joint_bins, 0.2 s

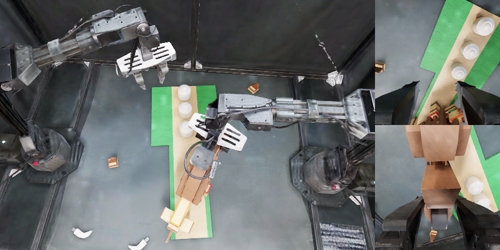R joints -1 6 0 -1 82 -68, 21 -81 180, 0 1 -100, 42 91 1, 40. L joints 26 7 -14 1 96 -96, 169 113 252, 0 0 -100, 51 -86 0, 46. Camera -260 -17 867, 44 2 -90, 8 -100 1

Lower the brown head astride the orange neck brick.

128 128 129 128 128 128 0 128 128 128 128 128 128 189
